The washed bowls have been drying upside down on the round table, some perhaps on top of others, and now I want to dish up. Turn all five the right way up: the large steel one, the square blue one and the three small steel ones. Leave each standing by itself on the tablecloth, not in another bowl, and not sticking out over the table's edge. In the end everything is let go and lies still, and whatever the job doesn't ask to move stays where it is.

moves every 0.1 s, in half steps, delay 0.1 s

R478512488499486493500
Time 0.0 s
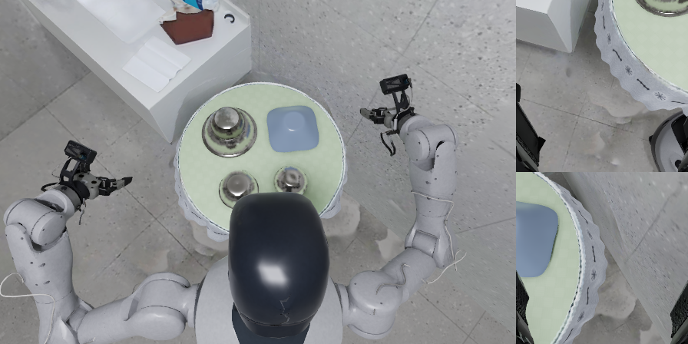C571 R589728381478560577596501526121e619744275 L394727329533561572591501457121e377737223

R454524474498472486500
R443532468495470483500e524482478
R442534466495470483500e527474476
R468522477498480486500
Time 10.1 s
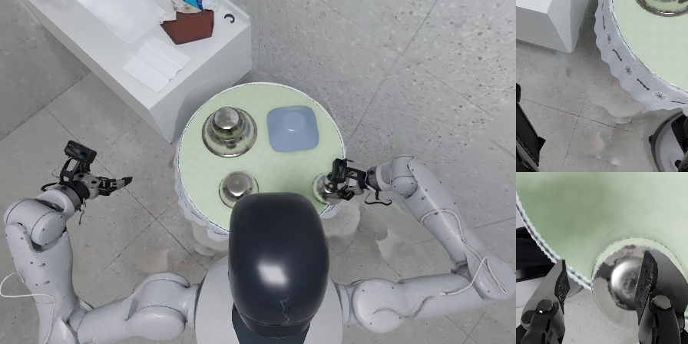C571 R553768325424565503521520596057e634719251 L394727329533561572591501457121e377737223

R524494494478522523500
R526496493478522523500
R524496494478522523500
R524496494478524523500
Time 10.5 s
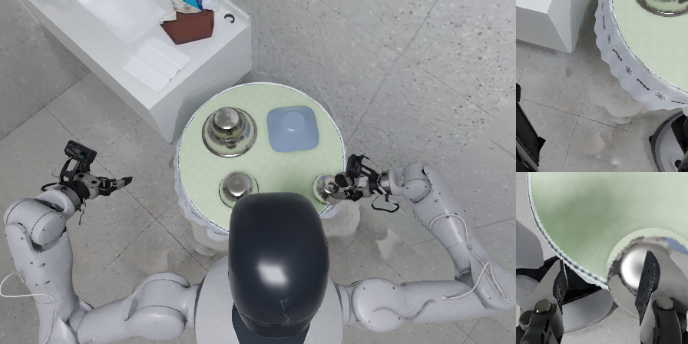C571 R558766324415551506530539587059e635719245 L394727329533561572591501457121e377737223

R524502494478524523500
R526508493478522523500
R526512493478522523500
R526512493478522523500
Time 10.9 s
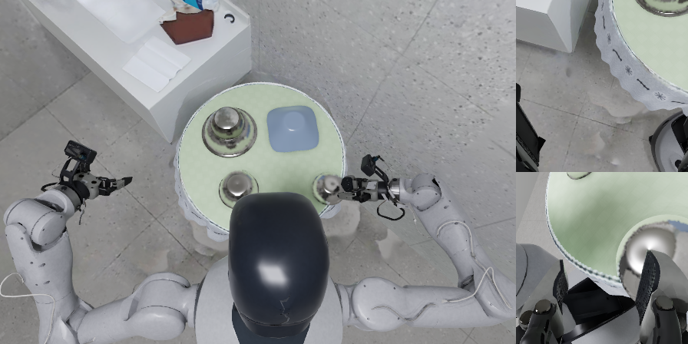C571 R562766323409538514535557574059e635719240 L394727329533561572591501457121e377737223

R524514494475522523505
R524518494475522523505
R522522494478522523500
R522524494478522523500
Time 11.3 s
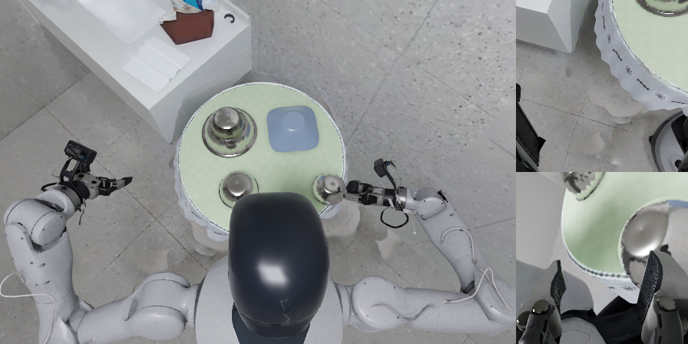C571 R567768323406525523534574558063e635719236 L394727329533561572591501457121e377737223

R520528492478522523500
R519530494478522523500
R519532494475522523500
R517530495475522523500
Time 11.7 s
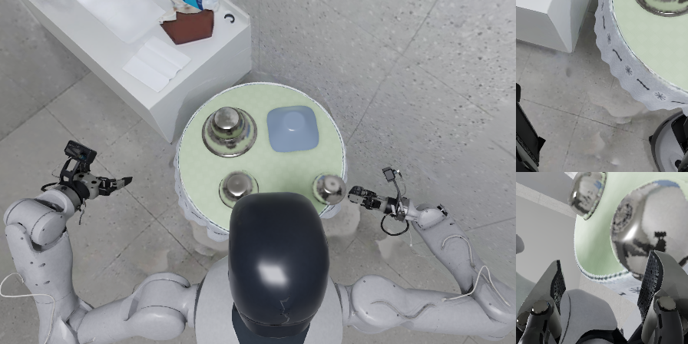C571 R572773322408514536528587540064e635719235 L394727329533561572591501457121e377737223

R513530494478522523500
R512532495478520523500
R507532496478518523500
R503528497482516519500
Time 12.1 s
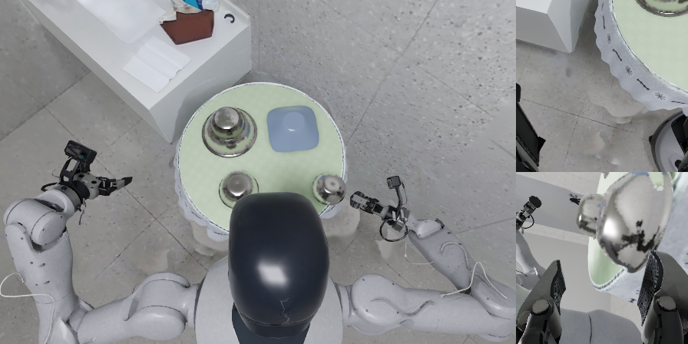C571 R575779322413505549517596522064e635719235 L394727329533561572591501457121e377737223

R500522497485512513500
R499516499488510511505
R497514500491510511505
R496514498490508512500
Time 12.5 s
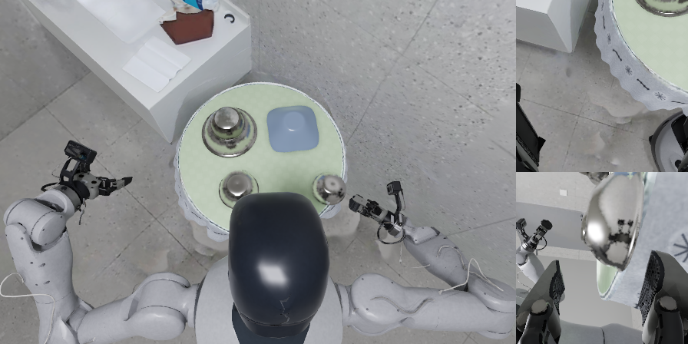C571 R576783322417502556511599512065e635720236 L394727329533561572591501457121e377737223

R496516498490508512500
R496514498492506510500
R496510498494504505500
R497504500
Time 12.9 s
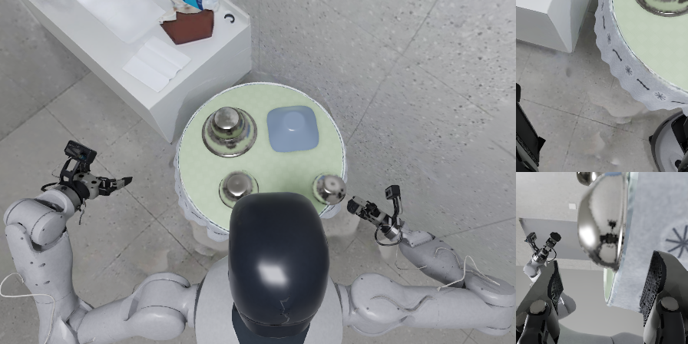C571 R576786321421500561503600505068e635721238 L394727329533561572591501457121e377737223

hold
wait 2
R485498508
R472496514
R464494517
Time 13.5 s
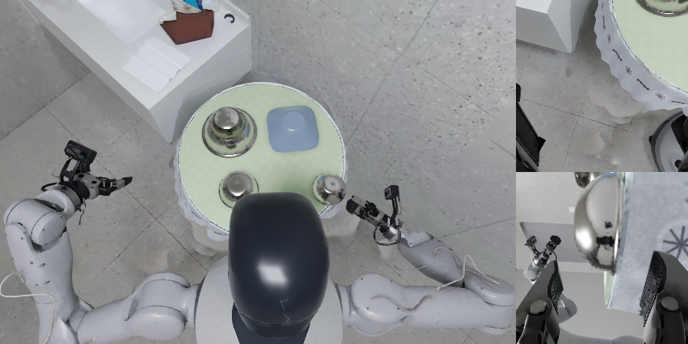C571 R575786322421500562503600504068e635721239 L394727329533561572591501457121e377737223

R465492521
R462494521
R462496521
R475484512
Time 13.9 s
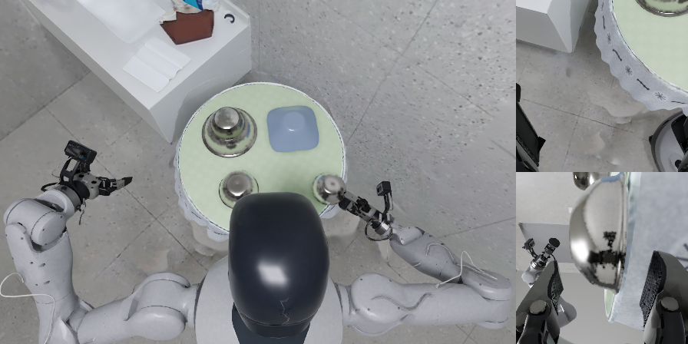C571 R569786325421500562503600504068e635722241 L394727329533561572591501457121e377737223

R490472504
R498456504501498501493
R500448506503500503493
R492438512505502509480
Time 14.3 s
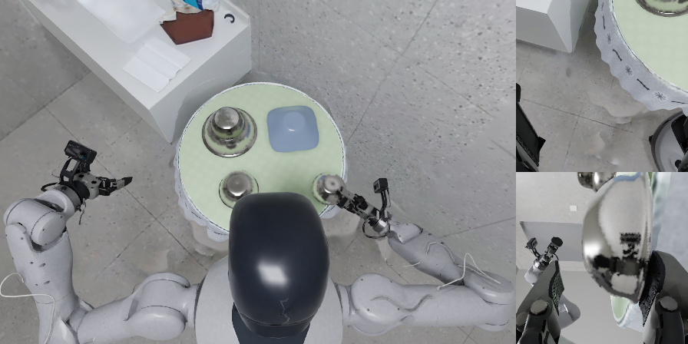C571 R566781327420500561502600503064e635721240 L394727329533561572591501457121e377737223

R484438515504502510483
R474446516504500510478
R472454517505500509486
R478478515499500501474
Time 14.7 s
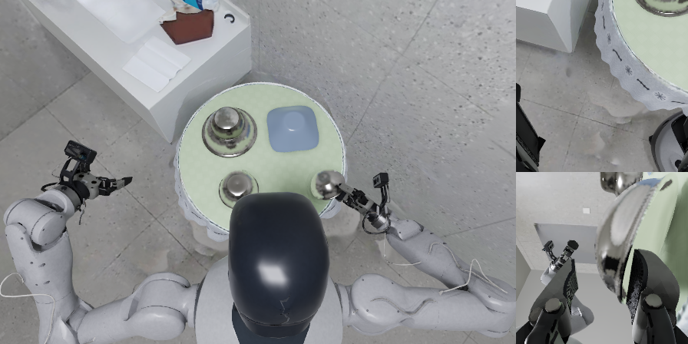C571 R562771329421494561496600505039e635720237 L394727329533561572591501457121e377737223

R484496512493500495481
R488498511495500494473
R490496509496500496482
R491486505499500499492
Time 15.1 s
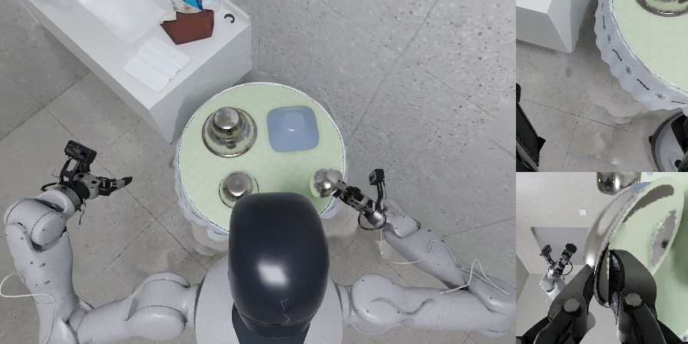C571 R559770331421498562498600500008e635720237 L394727329533561572591501457121e377737223

R493480504500500500493
R493466507499500493493
R490454509495500486493
R487438512492500480493
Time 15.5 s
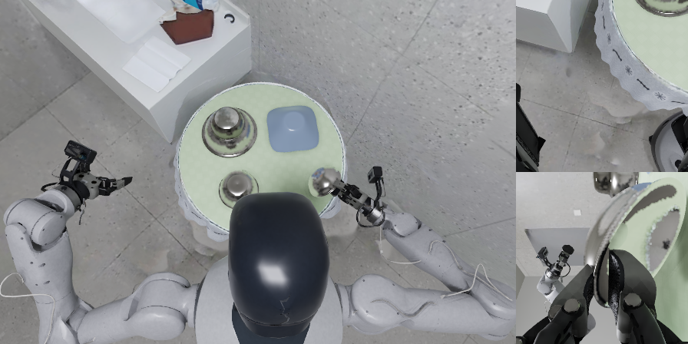C571 R557767332421504561503600496008e635719234 L394727329533561572591501457121e377737223

R485430513490500474493
R492446510498500486493
R497468506506500497493
R501496501
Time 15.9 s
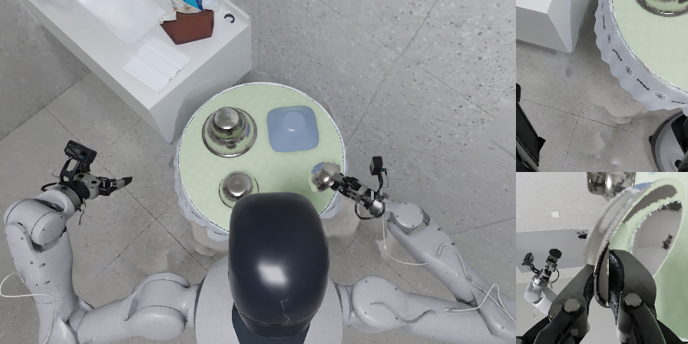C571 R555758334422518560515598490008e635717228 L394727329533561572591501457121e377737223

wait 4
R496496501508494488493
R491496502517486477493
R486494505521482473493
R483500505521482473493
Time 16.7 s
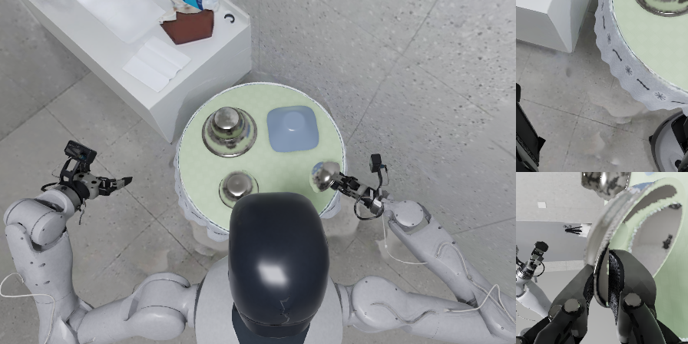C571 R554758334421522557527596499008e635717229 L394727329533561572591501457121e377737223

R480502505520482474493
R478504506520482474493
R477502507521482473493
R476502506520482474493
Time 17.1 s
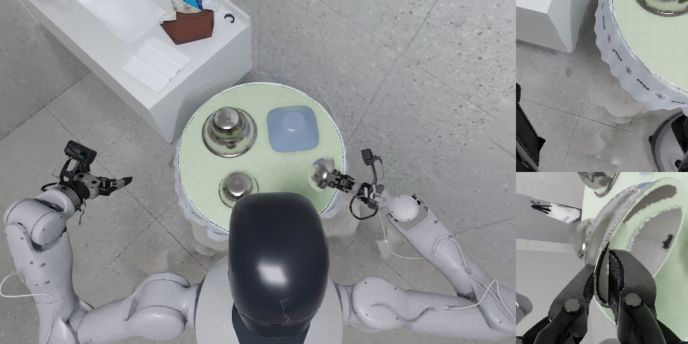C571 R550759335420531551544588517008e635718233 L394727329533561572591501457121e377737223

R473502506520482474493
R473504506518482473493
R471502507520482471493
R469502507521482473493
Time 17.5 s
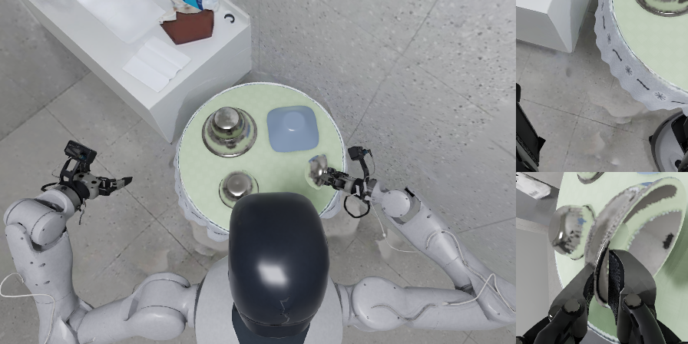C571 R546761336421541546558574535008e635719239 L394727329533561572591501457121e377737223

R467502506520480474493
R467504506520480474493
R467504508520482474493
R466504507520482474493
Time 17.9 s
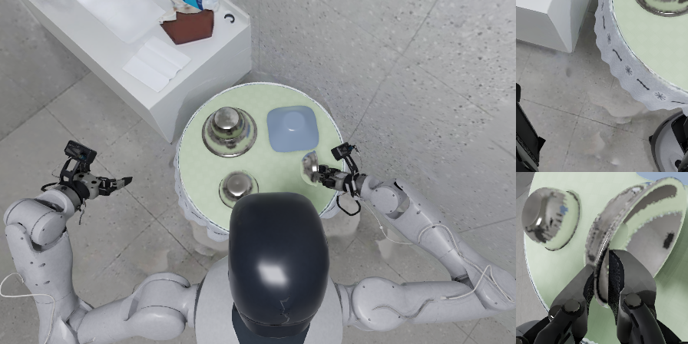C571 R541762337424550543565555552008e635719246 L394727329533561572591501457121e377737223

R463504504520480474493
R464504505520480474493
R463506507520482474493
R463506507521482473494
